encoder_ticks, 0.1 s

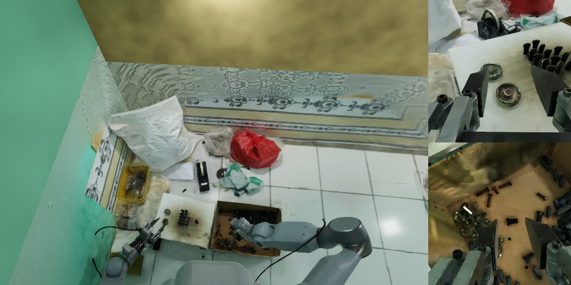R joints 6 47 -96 102 74 -17 15, 351 -77 123, 23 39 -89, 85 -53 -1, 30. L joints 95 -58 -35 -85 -23 -19 36, 364 286 176, 79 -52 -32, -54 -84 0, 43. Camera 53 -2 1568, 49 3 -87, 5 -100 0
2117,2579,952,3214,2896,1856,2218,30,3128,1392,1647,1082,1785,1826,2454,43

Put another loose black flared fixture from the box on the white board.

2068,2612,926,3116,2836,1927,2171,31,3128,1392,1647,1082,1785,1826,2454,45
